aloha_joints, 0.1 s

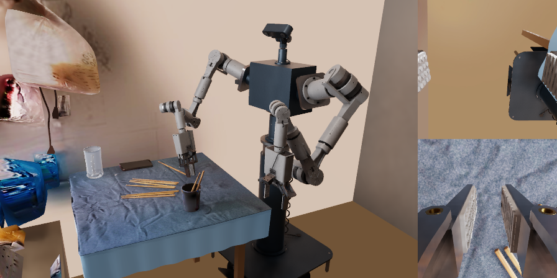R joints -61 97 86 -99 32 113 -66, 399 -106 75, -3 28 -96, 97 23 4, 21. L joints 43 93 -98 -108 -23 149 -29, 377 425 166, 0 -1 -100, 0 -100 1, 81. Camera 1167 1184 794, -53 -78 -34, -83 56 0
[0.751, 1.620, -1.717, -1.888, -0.394, 2.602, -0.515, 1.00, -1.057, 1.692, 1.494, -1.725, 0.567, 1.974, -1.160, 0.26]

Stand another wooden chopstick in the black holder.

[0.751, 1.620, -1.717, -1.888, -0.394, 2.602, -0.515, 1.00, -1.099, 1.658, 1.435, -1.868, 0.376, 2.152, -1.168, 0.27]
